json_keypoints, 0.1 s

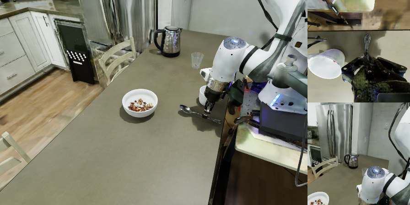R 291 301 33, 8 0 -100, 0 100 0, 9. Camera 264 915 620, 31 -68 -67, -91 -41 0
{"arm": {"points": [281.6, 300.6, 152.3, 291.1, 286.1, 32.7, 291.0, 315.0, 32.7]}}

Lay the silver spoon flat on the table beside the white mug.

{"arm": {"points": [287.6, 306.4, 145.7, 297.5, 295.6, 26.2, 297.6, 315.8, 26.1]}}
